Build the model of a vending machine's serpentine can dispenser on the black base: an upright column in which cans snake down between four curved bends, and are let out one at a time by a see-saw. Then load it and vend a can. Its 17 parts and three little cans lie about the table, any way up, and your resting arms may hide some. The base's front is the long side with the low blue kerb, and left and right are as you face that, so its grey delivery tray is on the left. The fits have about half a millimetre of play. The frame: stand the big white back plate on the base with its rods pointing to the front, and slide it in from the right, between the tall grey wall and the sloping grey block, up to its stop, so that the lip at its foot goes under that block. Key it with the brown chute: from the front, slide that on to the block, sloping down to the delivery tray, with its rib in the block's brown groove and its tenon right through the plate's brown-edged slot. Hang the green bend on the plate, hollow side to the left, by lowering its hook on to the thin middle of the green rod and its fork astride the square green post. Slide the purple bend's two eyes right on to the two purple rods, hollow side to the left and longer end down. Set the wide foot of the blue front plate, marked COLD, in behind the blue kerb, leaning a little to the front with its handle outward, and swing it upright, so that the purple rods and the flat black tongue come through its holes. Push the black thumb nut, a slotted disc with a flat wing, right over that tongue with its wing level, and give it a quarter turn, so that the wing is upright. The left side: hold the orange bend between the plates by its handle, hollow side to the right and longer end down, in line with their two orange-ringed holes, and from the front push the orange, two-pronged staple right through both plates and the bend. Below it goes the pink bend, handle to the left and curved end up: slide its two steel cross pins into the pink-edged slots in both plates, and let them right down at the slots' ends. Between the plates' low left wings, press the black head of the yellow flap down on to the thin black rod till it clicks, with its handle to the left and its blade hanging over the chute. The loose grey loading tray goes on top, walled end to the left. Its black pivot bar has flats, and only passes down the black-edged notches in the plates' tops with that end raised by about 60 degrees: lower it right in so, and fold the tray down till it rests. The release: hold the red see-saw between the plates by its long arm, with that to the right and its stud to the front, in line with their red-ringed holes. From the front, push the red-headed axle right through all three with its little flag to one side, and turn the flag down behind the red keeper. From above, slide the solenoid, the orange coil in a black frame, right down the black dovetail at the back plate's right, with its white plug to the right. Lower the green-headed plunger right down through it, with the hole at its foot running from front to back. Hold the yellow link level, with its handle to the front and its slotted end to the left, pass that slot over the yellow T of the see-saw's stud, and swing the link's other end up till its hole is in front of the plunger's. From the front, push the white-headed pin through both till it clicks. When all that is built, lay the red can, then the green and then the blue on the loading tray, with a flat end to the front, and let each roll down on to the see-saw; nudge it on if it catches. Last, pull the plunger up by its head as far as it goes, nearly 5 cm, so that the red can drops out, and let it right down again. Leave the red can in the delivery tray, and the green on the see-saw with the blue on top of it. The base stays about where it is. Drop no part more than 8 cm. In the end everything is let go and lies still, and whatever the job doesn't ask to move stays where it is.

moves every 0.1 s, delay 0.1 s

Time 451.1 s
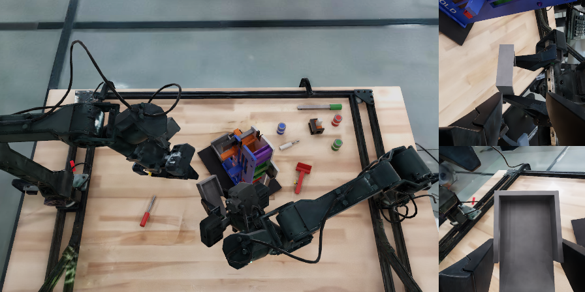C564 R494703315432543560574537557050 L484686318572567481560426471035

R502495500500502503490
R502495501500502504490
R503495501499502504490
R503495501499502503490
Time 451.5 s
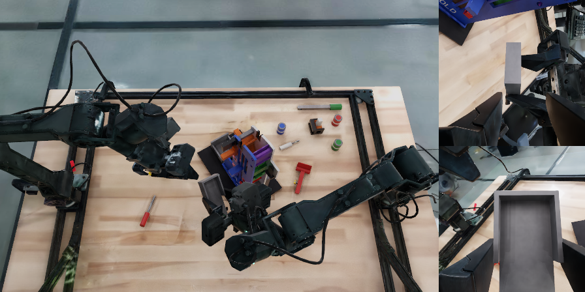C564 R495701315432540561573540555050 L484686318572567481560426471035

R502495501499502503490
R501496501
R501498500
hold
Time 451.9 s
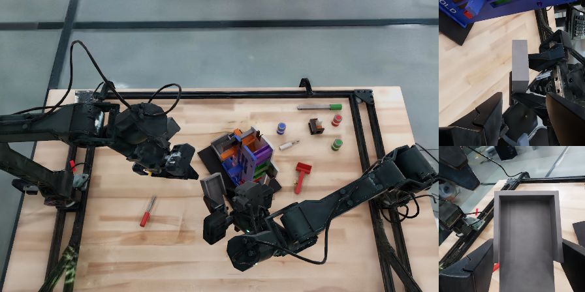C564 R495700315432539562573543553050 L484686318572567481560426471035

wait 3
L503503499
L506506499
L508508498
L507507498500500499500
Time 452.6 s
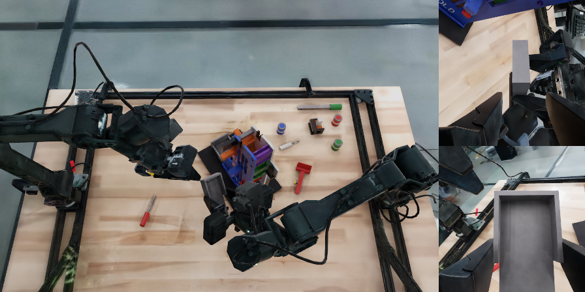C564 R495700315432539562573543553050 L486687317572566480560426470035

L505506498
L504505498
L504505498
L504505499
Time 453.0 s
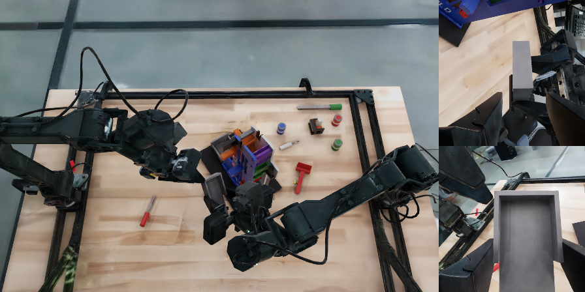C564 R495700315432539562573543553050 L488689316573566481559425470035

L504505499
L504504498
L504504498500500499500
L503504500
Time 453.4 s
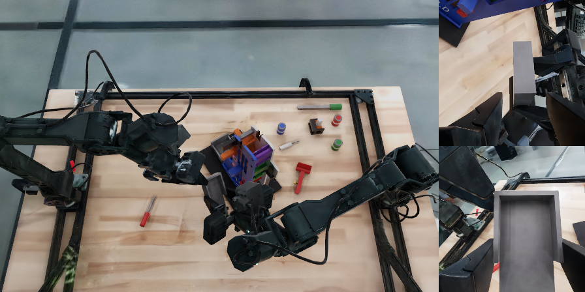C564 R495700315432538562573543553050 L489691316573566481559425470035

L503505499
L502502499
L502503499
L503503499
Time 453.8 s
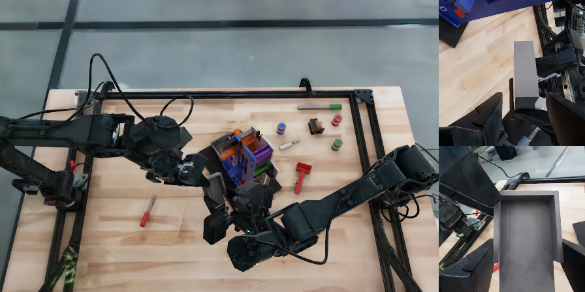C564 R495700315432538562573543553050 L490692315573565481559425470035

L503504499
L503505499
L503503499
L502502499500500499465
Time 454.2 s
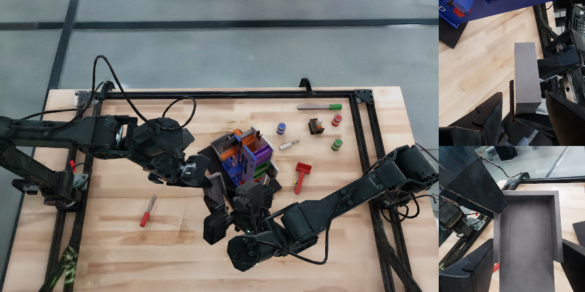C564 R495700315432538562573543553050 L492693315573565481559425470035

L501501500500500499465
L500501501500500500478
L499501500500500500484
L499500500500500500484
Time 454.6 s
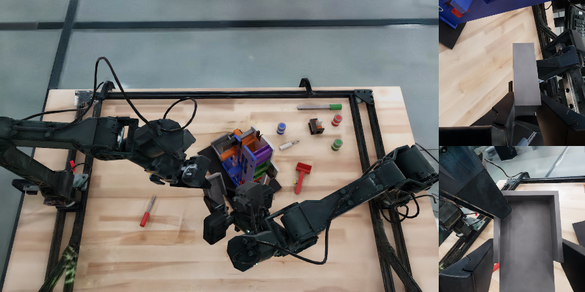C564 R495700315432539562573543553050 L492694315574564481558424470017

L499501500500500501484
hold
hold
hold
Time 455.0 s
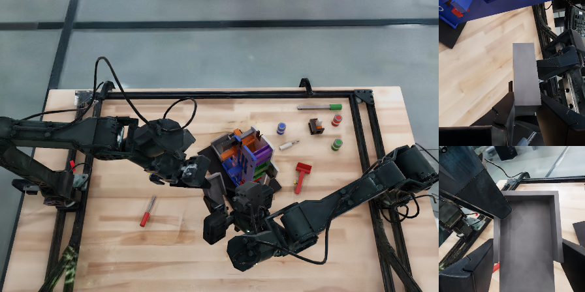C564 R495700315432539562573543553050 L492694315574565481558424470017

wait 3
R500500500500500500515
R500500500500500500515
R500500500500500500513
hold
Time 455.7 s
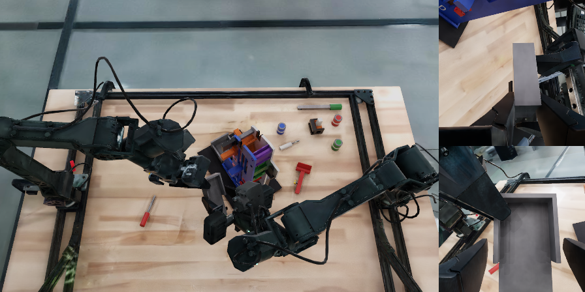C564 R495699315432538562573543553062 L492694315573565481559425470017

hold
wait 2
R504498496
R508496492
R508496492
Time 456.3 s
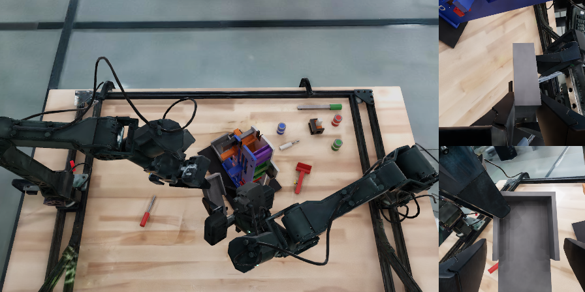C564 R496699314432539562573543553063 L492694315573565481559425470017

R508495494
R509495493
R511494491499500499500
R511494491
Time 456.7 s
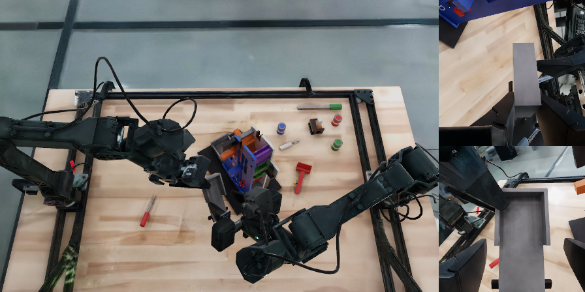C564 R500697311432539562573543553063 L492694315573565481559425470017

R507496495
R508498501498499499500
R510499506496497497500
R513499507494497496500
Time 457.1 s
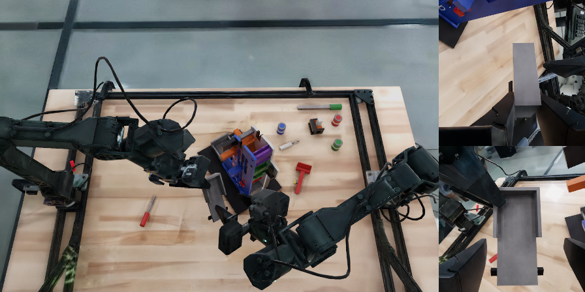C564 R504696310432541561573543552063 L492694315573565481559425470017

R513500506494497496500
R513500506495497496500
R512500506495497497500
R513502506495497497500
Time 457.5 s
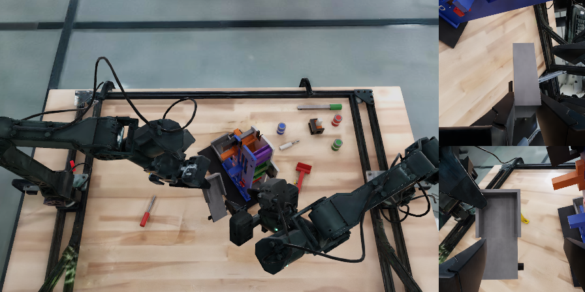C564 R509695312432549554573544552063 L492694315573565481559425470017

R513502506495497496500
R513502506495497496500
R514502506495497496500
R509501503496498498500
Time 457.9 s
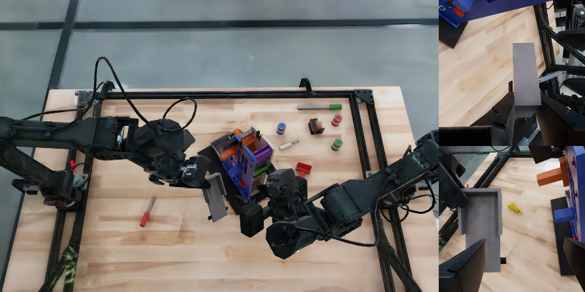C564 R515696314433556548574544552063 L492694315573565481559425470017

R508502503496498498500
R511503504496497498500
R514503504495496497500
R514503504495496497500
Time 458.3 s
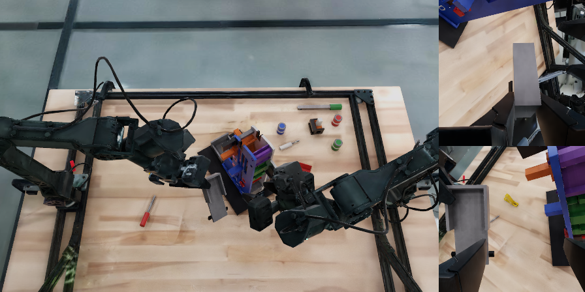C564 R519697316433561542573544552063 L492694315573565481559425470017

R514503504495497497500
R511503503496498497500
R511502502496498498500 L503495502502500498490
R512504502496497498500 L505490504503501497490
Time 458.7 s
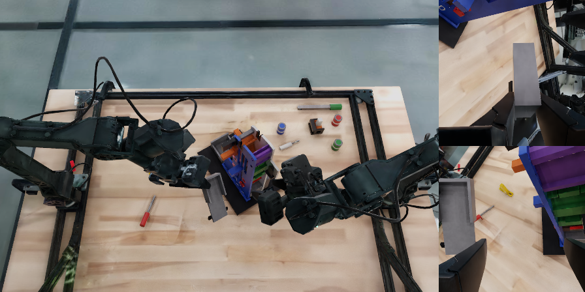C564 R524697317434566536573545552063 L492694315574565481559425470017

R513505502495497498500 L506486505504501496490
R513504501495497498500 L506485505504501496490
R513503502495497497500 L505486505504501497490
R514503502495497497500 L505487505504501497490
